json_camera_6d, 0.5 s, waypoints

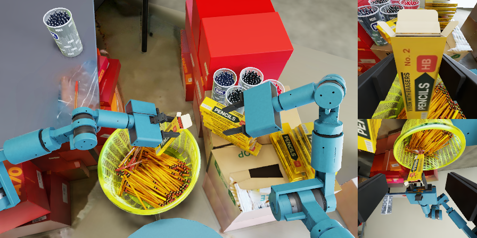R 149 6 865, -74 29 61, -6 87 -48, 72. L -18 27 934, 81 12 58, 22 85 -49, 50. Camera 1507, 0 -49 -87
{"right": {"position": [0.149, 0.006, 0.865], "rotation": [0.672, 0.392, 0.628, -0.058, 0.873, -0.483], "gripper": 0.072}, "left": {"position": [-0.018, 0.027, 0.934], "rotation": [0.547, -0.519, -0.657, 0.220, 0.846, -0.485], "gripper": 0.050}}

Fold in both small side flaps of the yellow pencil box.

{"right": {"position": [0.048, 0.012, 0.875], "rotation": [0.670, 0.394, 0.629, -0.053, 0.871, -0.489], "gripper": 0.072}, "left": {"position": [-0.006, 0.042, 0.917], "rotation": [0.583, -0.392, -0.712, -0.046, 0.858, -0.511], "gripper": 0.046}}
